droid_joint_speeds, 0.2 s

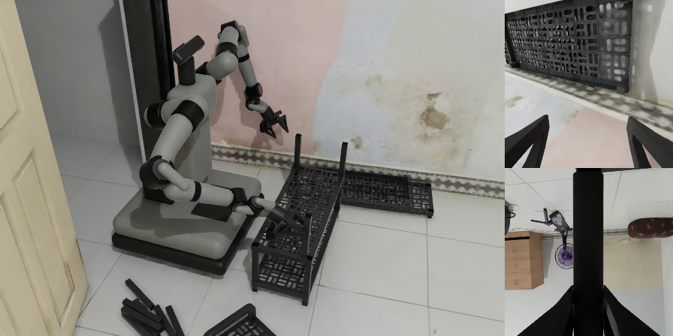R joints -23 74 -55 -123 -112 9 -36, 488 -230 346, 89 0 -45, 3 100 5, 22. L joints -42 103 -97 -104 -13 -2 17, 202 459 284, 58 3 -81, -81 -3 -58, 66. Camera 732 -1462 1451, -27 78 -56, 94 33 0

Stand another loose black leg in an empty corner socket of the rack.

[-0.03, -0.25, 0.07, 0.27, 0.03, -0.10, 0.10, 0.90, 0.00, 0.00, 0.00, 0.00, 0.00, 0.00, 0.00, 0.27]
